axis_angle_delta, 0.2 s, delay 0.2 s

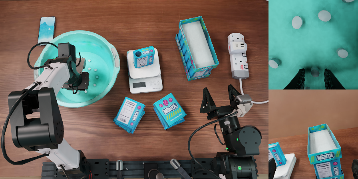R 244 -220 196, 99 17 -2, 16 -96 -22, 88. L 326 276 18, 9 0 -100, -4 -100 0, 22. Camera 25 43 903, 30 1 -95, -1 -100 -2

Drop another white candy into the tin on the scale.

right position: 0.0 0.0 0.0
left position: 0.2 0.0 0.0; rotation: -0.34 -0.41 -0.85 1.0; gripper: 1.9
